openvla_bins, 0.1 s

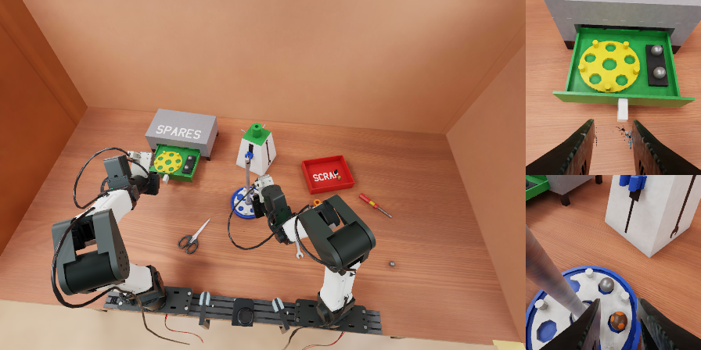R -11 66 986, -34 -36 87, 92 -31 23, 30. L -363 6 951, 8 -25 97, 99 12 -5, 30. Camera 920, 2 -55 -83

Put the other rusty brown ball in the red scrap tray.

127 129 133 129 128 128 84 128 128 128 128 128 128 81
